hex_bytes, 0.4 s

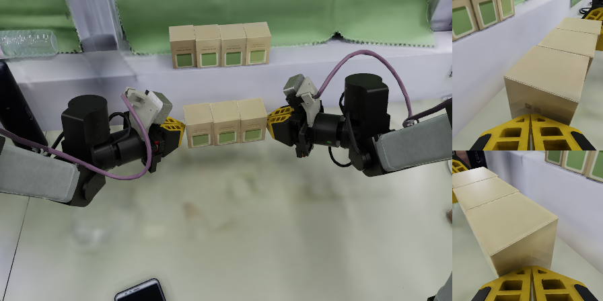R 81 569 534, -87 26 42, 43 -1 90, 0. L -90 567 516, 77 24 59, 61 1 -80, 0. Camera 693, 0 77 63, 100 0 0

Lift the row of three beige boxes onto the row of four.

BDA9237997B67F3817FFFBD36AF7C07B77E2807FFF
